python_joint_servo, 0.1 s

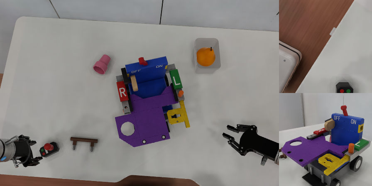R joints -11 91 -87 -75 -70 -74 80, 286 -242 144, 46 74 -49, 85 -53 0, 22. L joints -5 -60 115 107 104 67 35, 227 335 104, 8 -15 -99, 88 48 0, 48. Camera 160 18 920, 30 1 -95, 2 -100 0
right.servo_j([-0.191, 1.582, -1.512, -1.311, -1.220, -1.283, 1.401])
right.gripper.move(0.022)
left.servo_j([-0.094, -1.047, 2.010, 1.864, 1.823, 1.169, 0.615])
left.gripper.move(0.048)

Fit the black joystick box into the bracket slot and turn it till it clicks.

right.servo_j([-0.191, 1.580, -1.511, -1.311, -1.219, -1.285, 1.400])
right.gripper.move(0.023)
left.servo_j([-0.099, -1.060, 2.021, 1.851, 1.837, 1.165, 0.616])
